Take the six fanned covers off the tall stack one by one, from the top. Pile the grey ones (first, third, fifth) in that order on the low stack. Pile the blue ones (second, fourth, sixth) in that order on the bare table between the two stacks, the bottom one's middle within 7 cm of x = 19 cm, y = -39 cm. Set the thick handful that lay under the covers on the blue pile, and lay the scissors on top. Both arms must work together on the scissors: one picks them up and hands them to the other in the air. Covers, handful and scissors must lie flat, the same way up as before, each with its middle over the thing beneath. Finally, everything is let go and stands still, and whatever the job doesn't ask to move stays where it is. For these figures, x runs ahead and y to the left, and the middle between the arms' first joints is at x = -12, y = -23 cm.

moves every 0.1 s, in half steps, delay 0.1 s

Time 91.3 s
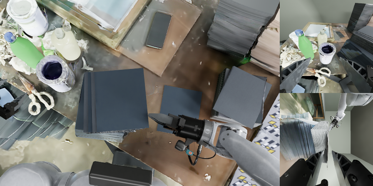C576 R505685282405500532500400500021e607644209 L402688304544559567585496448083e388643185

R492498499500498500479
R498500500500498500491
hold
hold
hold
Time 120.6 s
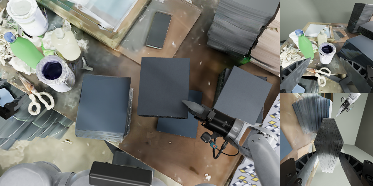C576 R535695293417512555484401497048e599656187 L402688304544559567585496448083e388643185

R573618467495512489490e472536471
R556610459493510491490e473534475
R539596457493506493490e475530479
R526574463494504497490e482524486
R513546476e489514491
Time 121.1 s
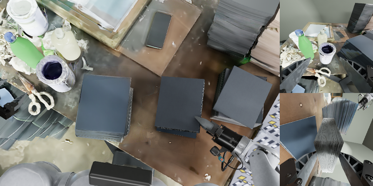C576 R549722284423522560475403503048e593664181 L402688304544559567585496448083e388643185

R505520491e496506496
R502506498
hold
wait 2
R502512500
R502522500
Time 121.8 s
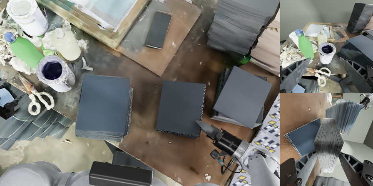C576 R550726282423522560475403504048e592666180 L402688304544559567585496448083e388643185

R500524500498500498490
R500520500
R500514502496498496490
R498508502494500497490
R498508500493500495490
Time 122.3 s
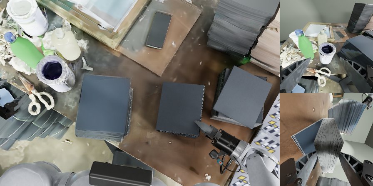C576 R550730282424524560474403506048e593667182 L402688304544559567585496448083e388643185

R500512498491500495490e511484507
R500514496489500493514e513482509
R499518494489498491511
R499522494485500490519
R496518500481500488510
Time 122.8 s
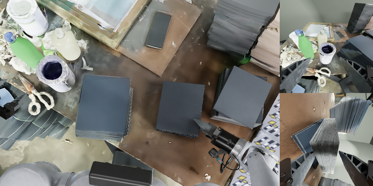C576 R550731283425531559471405512060e595664183 L402688304544559567585496448083e388643185

R494522501478500486507
R494524501479500488500
R499518494483500492500e516480514
R507512491491500493500e513478511
R514512484495498494500
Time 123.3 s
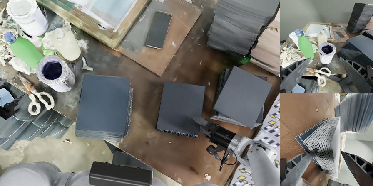C576 R550734284429545555464411527070e596661184 L402688304544559567585496448083e388643185

R518512478
R522510477
R524510477
R524510479
R524510479e506480499
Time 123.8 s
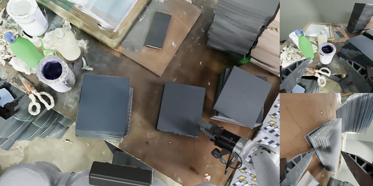C576 R554734280429545554463411527070e597659183 L402688304544559567585496448083e388643185

R517490490503500508500e511480511
R508470501510496517500
R506450515515494522504
R505438524517492526500
R504422532517490524506
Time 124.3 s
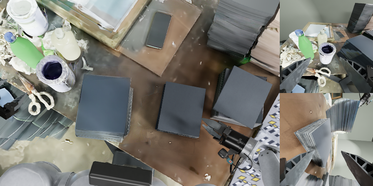C576 R556723282422527556478404516072e599656186 L402688304544559567585496448083e388643185

R502414536517490522500e526476547
R501404542514490518506e526468547
R496412537508486513500
R497426530505488509505
R499442526503490506500
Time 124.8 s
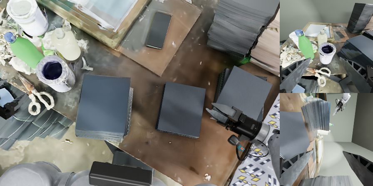C576 R556698292414502551499400501080e603653195 L402688304544559567585496448083e388643185

R500474514
hold
R502512498
R502512498
R502512498
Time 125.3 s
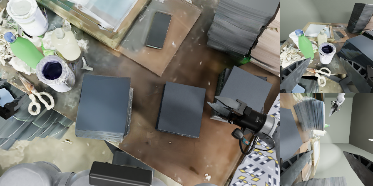C576 R555691295413498549501400499082e604652197 L402688304544559567585496448083e388643185

R500510498
R500506498
hold
hold
hold
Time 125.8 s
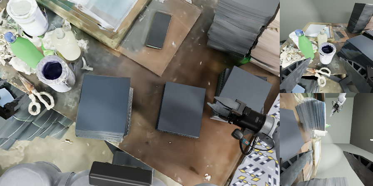C576 R555692295412500548500400500082e604652197 L402688304544559567585496448083e388642185

hold
L496500500500502504500e496494502
L488504503501510512500e489480511
L481508508501520526500e477462527
L475512513500530536500e469446542
L478518515499544542500e462436559
L480528516497556547500e459434577
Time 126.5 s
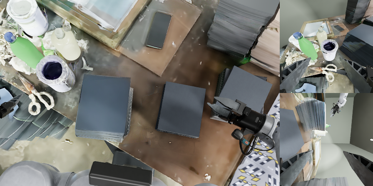C576 R555692295412500548500400500082e604652197 L398689306542567561573514434083e383635192

L488540516495566547500e458438593
L495552511491576545500e462448605
L500566504487582542500e465462615
L502578496484584534500e471482618
L500590486481582528500e477502615
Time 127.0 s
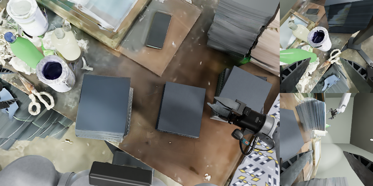C576 R555692295412500548500400500082e604652197 L395701308541587528507528404083e374623216

L495594478478578523500e482518607
L493594471478574517500e487534596
L486590467477564513500e491542578
L484582466479554508500e495546561
L484570468483542506500e497542545
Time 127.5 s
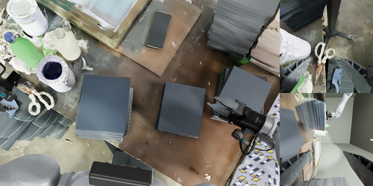C576 R555692295412500548500400500082e604652197 L392723302529595487441507419083e370628239

L487552473488530503500e499534528
L494532483492516501500e500522514
L497514492496506500500e501510506
hold
hold
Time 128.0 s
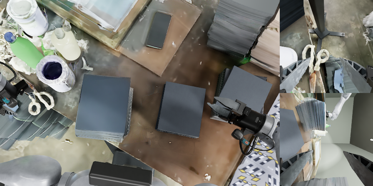C576 R555692295412500548500400500082e604652197 L390733297524594475427500432083e370635245

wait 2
L506506495500500500495
L511512491500500500495
L515514486500500500492
L514514484500500500494
L514514484498500500492
